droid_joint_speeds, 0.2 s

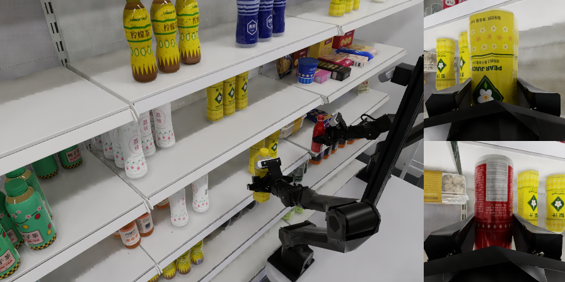R joints 15 60 -4 -1 -23 0, 254 -228 142, 85 24 -46, -27 96 0, 48. L joints -25 50 -7 2 -10 -1, 229 187 165, 80 -38 -47, 43 90 1, 56. Camera -262 885 928, 60 -55 -58, -68 -74 0

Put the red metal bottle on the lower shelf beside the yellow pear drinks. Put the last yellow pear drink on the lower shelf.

[0.00, 0.90, -0.09, 0.07, -0.85, -0.06, 0.65, -0.09, 1.09, 0.14, -0.31, -1.23, 0.22, 0.54]
